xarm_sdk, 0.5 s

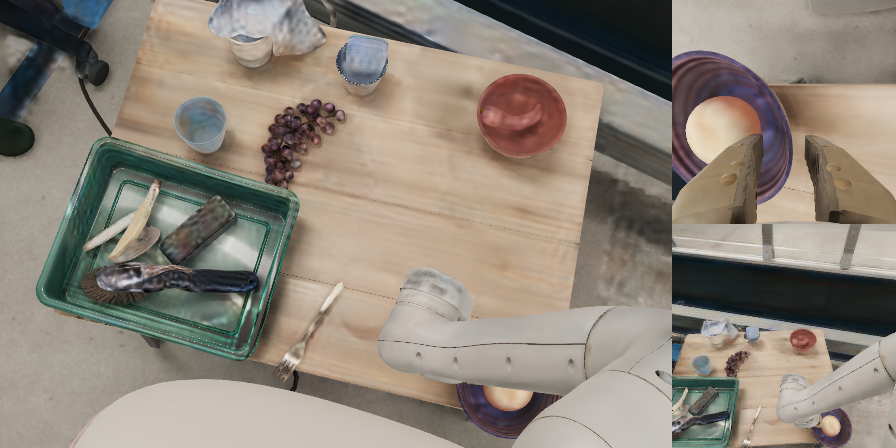R 349 -141 52, -2 -31 -95, 6 95 -31, 36. Camera 146 10 1307, 30 6 -95, 20 -98 0
arm.set_servo_cartesian([348.6, -141.5, 51.6, -162.0, -0.1, 176.3])
arm.set_gripper_position(236)

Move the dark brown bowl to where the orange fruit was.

arm.set_servo_cartesian([347.6, -143.0, 49.2, -162.0, -0.1, 176.1])
arm.set_gripper_position(0)
